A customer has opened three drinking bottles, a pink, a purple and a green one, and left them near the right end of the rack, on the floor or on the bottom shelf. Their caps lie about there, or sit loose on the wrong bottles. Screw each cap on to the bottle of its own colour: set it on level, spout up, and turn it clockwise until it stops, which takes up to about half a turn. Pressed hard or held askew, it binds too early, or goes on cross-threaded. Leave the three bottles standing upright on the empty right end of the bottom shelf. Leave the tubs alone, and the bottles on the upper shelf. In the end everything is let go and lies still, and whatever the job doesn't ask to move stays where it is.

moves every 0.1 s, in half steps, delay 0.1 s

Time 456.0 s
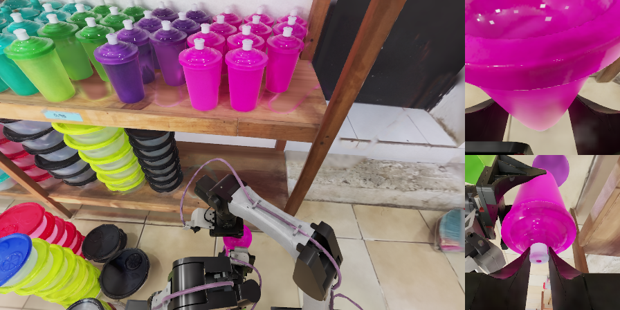C549 R511678318498600497496503600021 L512709320506515599600502493070

R502504498499500506490
R500504500
hold
hold
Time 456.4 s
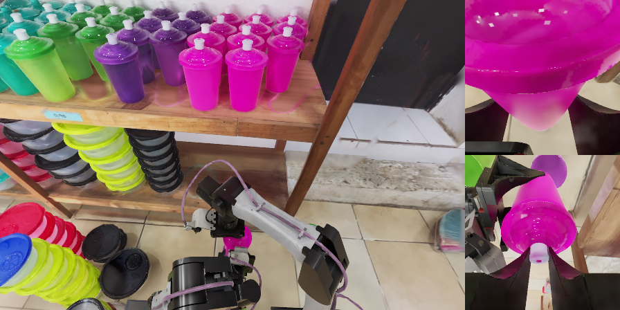C549 R512678318496600498496502600021 L512709320506515599600502494070

hold
hold
hold
hold
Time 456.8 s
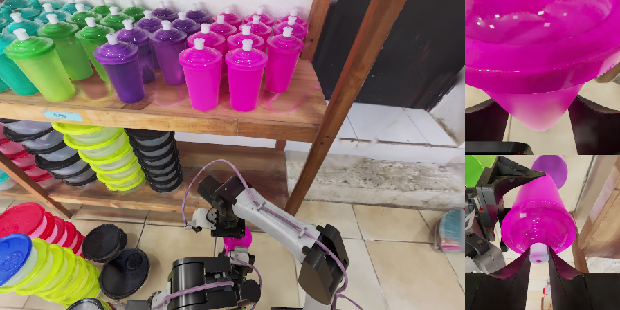C549 R512679318495600497496503600021 L512709320506515599600502494070

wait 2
R500502498496482503490
R500502500497464505490
R500502500497430507490
R498504498497402507490
